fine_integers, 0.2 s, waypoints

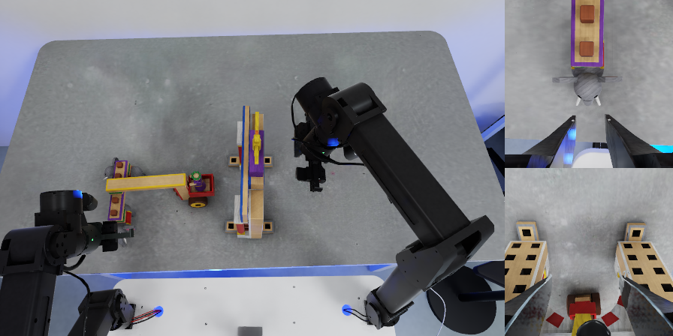R 301 -111 197, 1 26 -97, -100 3 0, 52. L 162 319 135, 28 3 -96, 7 -100 -1, 24. Camera 5 -8 847, 41 0 -91, -1 -100 0
30070,-11096,19674,-20507,21090,2691,5191,16209,31855,13468,-30920,-1124,-4466,2354

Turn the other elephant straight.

30052,-11145,19657,-20527,21124,2678,5148,16209,31855,11868,-30838,-1203,-4883,2368
